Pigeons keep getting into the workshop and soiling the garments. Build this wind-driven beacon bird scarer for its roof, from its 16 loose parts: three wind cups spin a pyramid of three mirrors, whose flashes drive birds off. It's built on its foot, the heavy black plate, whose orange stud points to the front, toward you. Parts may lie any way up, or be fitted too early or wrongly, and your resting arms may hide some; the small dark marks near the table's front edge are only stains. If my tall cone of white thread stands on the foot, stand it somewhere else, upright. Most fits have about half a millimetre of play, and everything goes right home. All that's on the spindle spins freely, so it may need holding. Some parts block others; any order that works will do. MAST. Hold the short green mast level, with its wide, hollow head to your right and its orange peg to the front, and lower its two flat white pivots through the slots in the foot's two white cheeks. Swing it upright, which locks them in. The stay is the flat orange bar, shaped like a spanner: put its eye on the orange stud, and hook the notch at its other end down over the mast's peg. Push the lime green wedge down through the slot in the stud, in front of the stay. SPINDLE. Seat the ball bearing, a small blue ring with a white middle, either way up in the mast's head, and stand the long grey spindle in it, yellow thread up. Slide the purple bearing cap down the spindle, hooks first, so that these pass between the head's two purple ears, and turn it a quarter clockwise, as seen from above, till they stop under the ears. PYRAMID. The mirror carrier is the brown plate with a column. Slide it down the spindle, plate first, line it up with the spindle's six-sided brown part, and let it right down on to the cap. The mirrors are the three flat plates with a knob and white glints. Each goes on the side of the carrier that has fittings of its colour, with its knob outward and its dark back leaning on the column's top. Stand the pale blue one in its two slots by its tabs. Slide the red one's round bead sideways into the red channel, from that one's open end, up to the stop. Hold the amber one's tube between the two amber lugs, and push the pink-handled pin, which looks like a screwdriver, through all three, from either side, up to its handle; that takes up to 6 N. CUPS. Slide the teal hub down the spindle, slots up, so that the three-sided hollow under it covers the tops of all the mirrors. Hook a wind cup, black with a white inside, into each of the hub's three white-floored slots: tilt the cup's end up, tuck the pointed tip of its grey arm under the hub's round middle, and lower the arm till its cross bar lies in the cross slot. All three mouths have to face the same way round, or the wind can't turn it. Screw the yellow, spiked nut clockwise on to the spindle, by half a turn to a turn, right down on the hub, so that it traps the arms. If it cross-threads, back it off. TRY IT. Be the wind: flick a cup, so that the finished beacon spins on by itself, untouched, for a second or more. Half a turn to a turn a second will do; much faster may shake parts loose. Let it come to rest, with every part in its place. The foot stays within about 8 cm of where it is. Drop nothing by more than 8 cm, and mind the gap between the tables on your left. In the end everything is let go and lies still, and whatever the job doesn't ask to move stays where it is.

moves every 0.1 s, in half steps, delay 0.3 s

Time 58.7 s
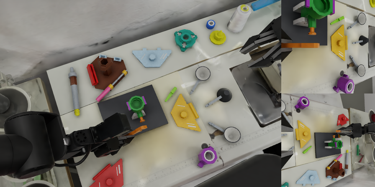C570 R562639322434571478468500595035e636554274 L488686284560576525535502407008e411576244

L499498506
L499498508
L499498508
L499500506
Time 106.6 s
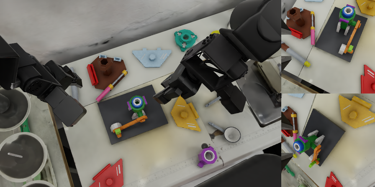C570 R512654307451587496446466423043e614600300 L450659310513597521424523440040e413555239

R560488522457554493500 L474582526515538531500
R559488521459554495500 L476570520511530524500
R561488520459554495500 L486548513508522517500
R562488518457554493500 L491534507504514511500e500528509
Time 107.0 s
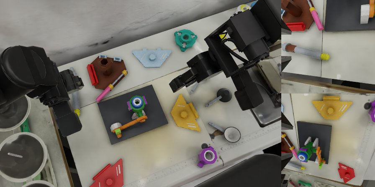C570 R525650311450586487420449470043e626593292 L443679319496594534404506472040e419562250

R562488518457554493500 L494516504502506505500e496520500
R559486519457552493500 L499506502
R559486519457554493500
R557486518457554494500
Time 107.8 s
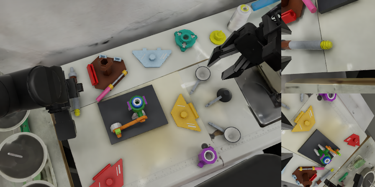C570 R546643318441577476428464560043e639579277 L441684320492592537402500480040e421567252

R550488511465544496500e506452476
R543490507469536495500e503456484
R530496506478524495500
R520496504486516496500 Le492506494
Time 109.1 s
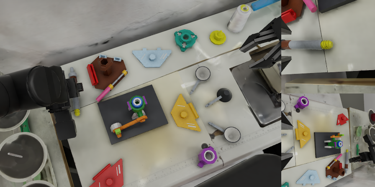C570 R562639323433571478469500595043e642567269 L441686321492592537402500480040e421569253

L498518504
L499514502
L500512500
L497512501e494516498
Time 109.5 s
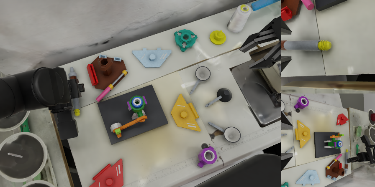C570 R562639323433571478469500595043e642567269 L441690322492592537402500480040e421572254

L497512501e493518497
L499512502
L501510503
L499508502
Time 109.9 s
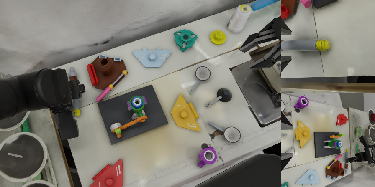C570 R562639323433571478469500595043e642567269 L441692322492592537402500481040e421574254

L501506503
L501506503
L502508501
L502506501
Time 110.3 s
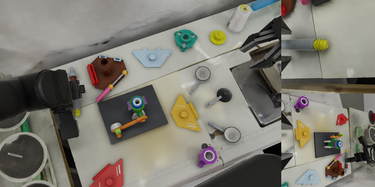C570 R562639323433571478469500595043e642567269 L441693322492592537402500480040e421576254

L500506500
L499506502e493512495
L499506502e493514495
L500506500
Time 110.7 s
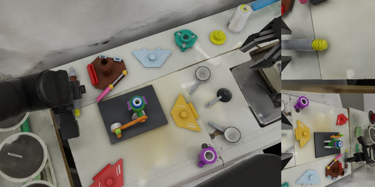C570 R562639323433571478469500595043e642567269 L441694323492592537402500480040e422577254

L499506502
L499506502
L501504503
L502504501
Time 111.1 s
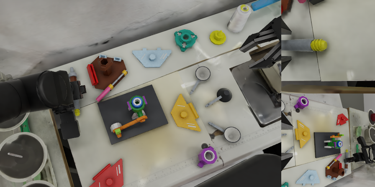C570 R562639323433571478469500595043e642567269 L441696323492592537402500480040e421578254

L502504501
L502504501500502500460
L500502500500502500460
L498500499500500500471
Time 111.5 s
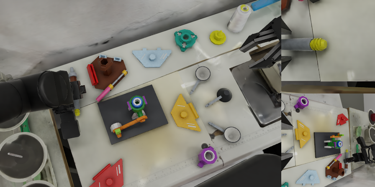C570 R562639323433571478469500595043e642567269 L441696323492592537402500481034e421579254

L498500499500500500481
L498502499500500500481
L500502500500500500481
hold
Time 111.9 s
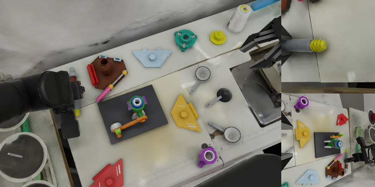C570 R562639323433571478469500595043e642567269 L441696323493592537402500481020e421578254

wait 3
L501480498
L501462498
L503438503500496496490
L509426504499494493490
L523420501490480478490
L537422494484468462490
L540420498481464457490
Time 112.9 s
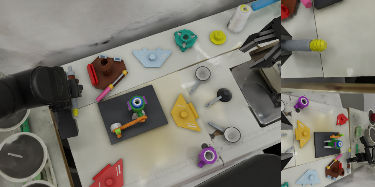C570 R562639323433571478469500595043e642567269 L443686321496594533403505476020e418573251

L541420496480462456490
L543420497480460455490
L542422494480460455490
L543424492478460456490
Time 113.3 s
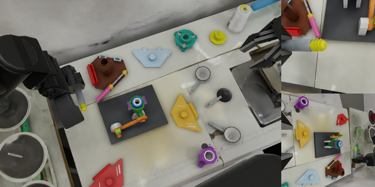C570 R562639323433571478469500595043e642567269 L451672318516596521416525452020e415568247

L543422492478462456490
L546428489479462454490
L549432486479460454490
L555446483478462456490
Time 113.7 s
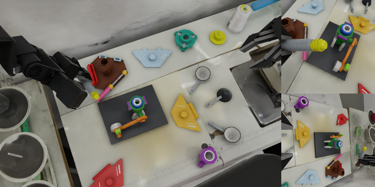C570 R562639323433571478469500595043e642567269 L460657316543589513446538425020e411568242

L560454482478462456490e473520462
L568470479477462453490e475528463
L575480473478462451490
L578494471477462453490
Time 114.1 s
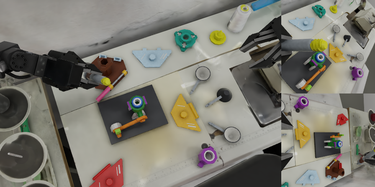C570 R562639323433571478469500595043e642567269 L473645313569570518489534407020e405571234

L581502470476464455490
L572506470478470460490
L561504474482474466490
L542502483488482477490
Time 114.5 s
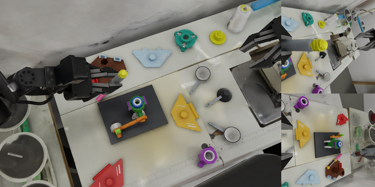C570 R562639323433571478469500595043e642567269 L488644308583548530525516405020e402577229

L530500487491490485490
L515496496497496492490
L505496498
L502496501
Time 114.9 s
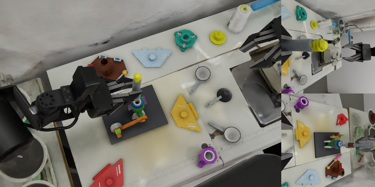C570 R562639323433571478469500595043e642567269 L496645305585538536538504408020e401582228

L501496503
L501496503
L499496502
hold
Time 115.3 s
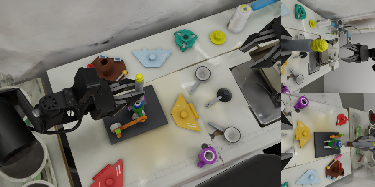C570 R562639323433571478469500595043e642567269 L496644305585537536538503408020e401583228

hold
L500500500
L500502500
L500504500
L498506499
L498508499
L500510500
L501510498
L502508496
L499508497
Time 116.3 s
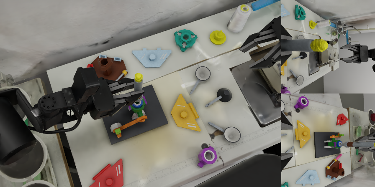C570 R562639323433571478469500595043e642567269 L496645305585537537538504408020e401584228

L499510497499500502490
L499510497
L501508498
L501510498
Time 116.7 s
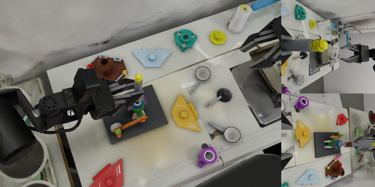C570 R562639323433571478469500595043e642567269 L496646305585537537538504408020e401584228

L499510497
L499510497
L501510498
L501510498
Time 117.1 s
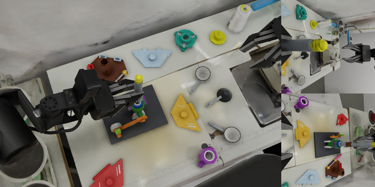C570 R562639323433571478469500595043e642567269 L496647305585538537538504408020e402584228

L501508498
L499508497
L499510497
L501510498
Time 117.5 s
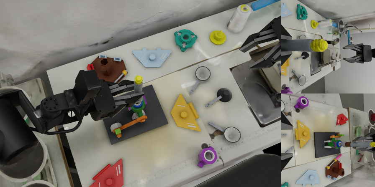C570 R562639323433571478469500595043e642567269 L496648305585538537538504408020e402585229

L501510498
L501510498
L499510497
L499510497
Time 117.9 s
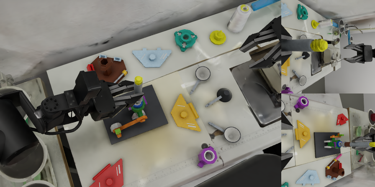C570 R562639323433571478469500595043e642567269 L496649305585537536538504408020e402585229

L498510499
L500510500
L500510500
L500510500
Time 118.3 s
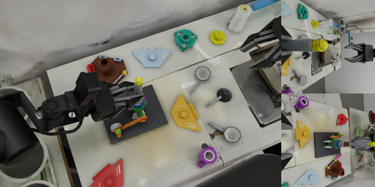C570 R562639323433571478469500595043e642567269 L496650305585537536538504407020e402586229

L498510499
L498510499
L498508499
L501508498
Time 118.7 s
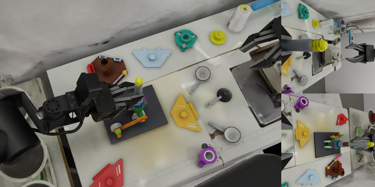C570 R562639323433571478469500595043e642567269 L496651305585537536538504407020e402587229

L501508498
L498510499
L498510499
L498510499
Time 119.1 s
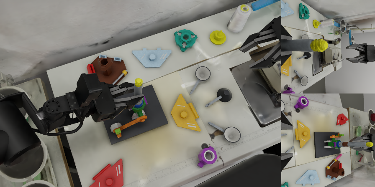C570 R562639323433571478469500595043e642567269 L496652305585538536538504407020e402587230

L501510498
L501510498
L500508500
L498504499
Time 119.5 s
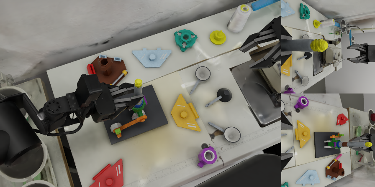C570 R562639323433571478469500595043e642567269 L496653305585538536538504407020e403588230

L498504499
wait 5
R497518477 L500502500500500500514
R491538455502504501500 L500502500500500500514
R489558430500506500507 L500500500500500500512
R487566418497504501507
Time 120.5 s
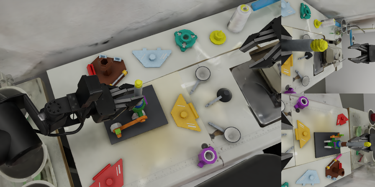C570 R561640322433571479469499595043e642566268 L496654305585538536538504408020e403588230

R488568412496504500508 L486492492
R487568414497506501505 L470486485
R487566414497506501507 L451478481
R486566411497506501505 L447472477
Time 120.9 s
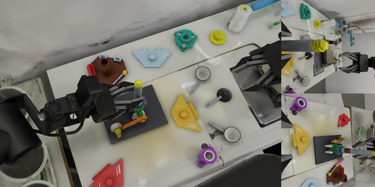C570 R558652308431571482473498596050e643564266 L495654305585538536538503407032e402588228

R485566413497506501507 L437460469497500507500
R484566410497506503505 L432452460494502513500
R486566411497506503507e497530523 L429438458495502515500
R484566410495506502505e496538524 L428438454495502515500
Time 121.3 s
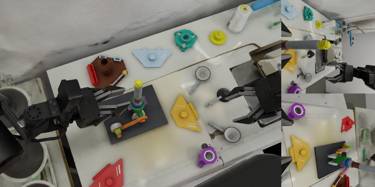C570 R555668290430570488479496598058e643567267 L482648298584542535537502407032e397582215

R487556420496504500505 L428436454495502515500
R490546432497504501500 L428438456495502517500
R493532456 L427436458497502518500
R498524469 L427434458497502516500
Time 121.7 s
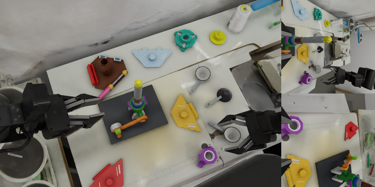C570 R552679276429569490483497598064e642572270 L469638289580552531535501406032e395577199

R501512487 L429432458497502516500
R502504494 L429434458497502518500
L439442465498502514500
L449450471499502513500
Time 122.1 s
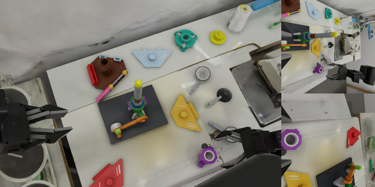C570 R551683270428568490484497599065e642577271 L453627278573563525533500405032e396578183

L466466479499502508500
L479476489500500504500
L489488495
L496494500
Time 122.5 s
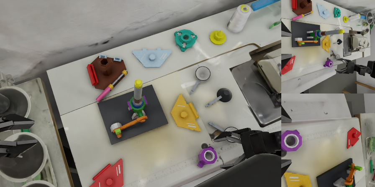C570 R551683270428569490484497599065e642577271 L442618271568570522531500405032e398582175

hold
hold
R494510499
R490518498
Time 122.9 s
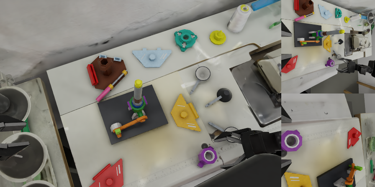C570 R551684270428569490484497599065e642578271 L442617271567571522531500405032e398582174

R487520499
R489518500
R491516500
R492514499
R494510499
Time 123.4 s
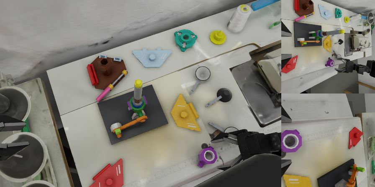C570 R549687269428569490484497599065e642581272 L442617271567571522531500405032e398582174

R494510499498502499500
R496510500
R494510499
R494510499
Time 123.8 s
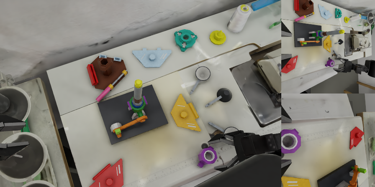C570 R548689269428569490484498599065e641584273 L441617271567571522531500405032e398582174

R494508499
R496508500
R496508500
R497508501
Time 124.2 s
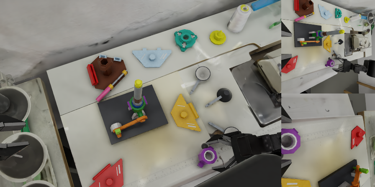C570 R547691269428569490485498599065e641586273 L441617271567571522531500405032e398582174

R498506499
R498506499
R496504498
R496506500
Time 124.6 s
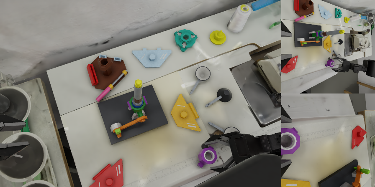C570 R546692269428569490485498599065e641588273 L441617271567571522531500405032e398582174

R496506500
R497506501
R497504501
R497504501
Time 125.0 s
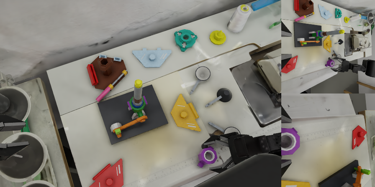C570 R546693269428569490485498599065e640589273 L441617271567571522531500405032e398582174

R496504500
R496506500
R497506501
R499504502
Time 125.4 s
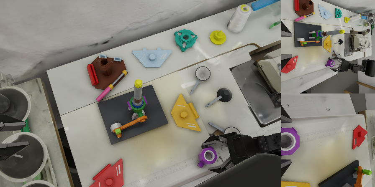C570 R545694269428569490485498599065e640590274 L441617271567571522531500405032e398582174

R498502499500500500460
R498500499500500500460
R498500499500500500460
R498500499500500500460
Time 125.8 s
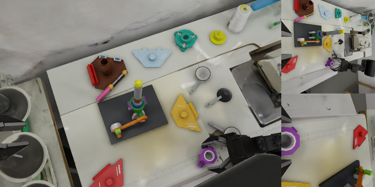C570 R545695269428569490485498599050e640590274 L441617271567571522531500405032e398582174

R498500499500500500460
R498500499500500500460
hold
hold
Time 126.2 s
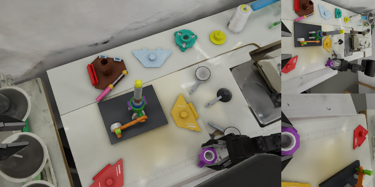C570 R545695269428569490485498599046e640589274 L441617271567571522531500405032e398582174

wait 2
R500480500
R500460500
R495438507
R491428511502496501490
R472418529502488501490
R456414546502484501490
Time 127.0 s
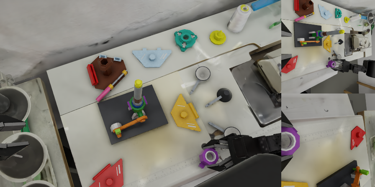C570 R545686269429570490484499599046e641584273 L441617271567571522531500405032e398582174

R446408559506482502490
R446408559506480502490
R446408559506480502490
R444408559506480502490
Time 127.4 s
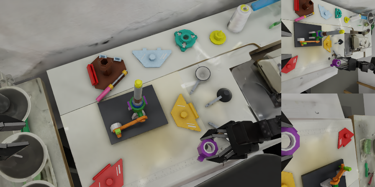C570 R537670276431570480473500596046e641578274 L441617271567571522531500405032e398582174

R442406558506480502490
R442406560507480505490
R443406562507480505490
R445408561506482502490
